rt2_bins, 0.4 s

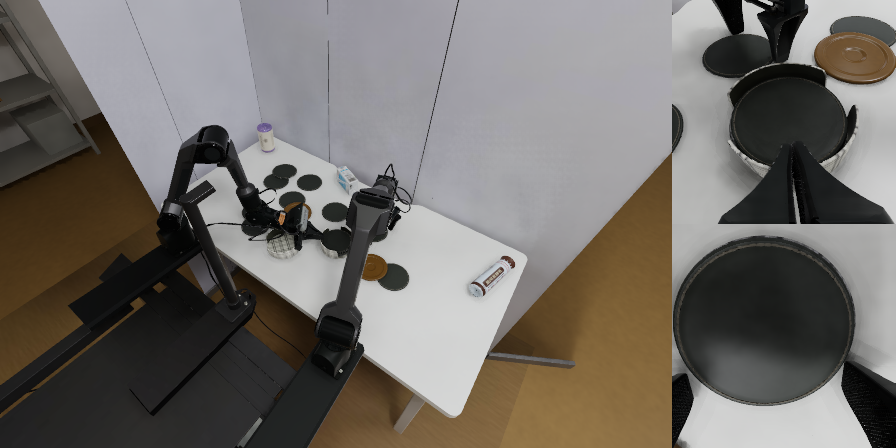R 431 -174 13, -1 -1 -100, 97 -25 -1, 99. L 279 -31 48, 49 -71 -50, -82 -57 0, 0. Camera -265 -489 890, 54 39 -74, 59 -81 0

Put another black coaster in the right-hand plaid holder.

0 127 128 137 129 128 128 52 128 128 128 128 128 128 255
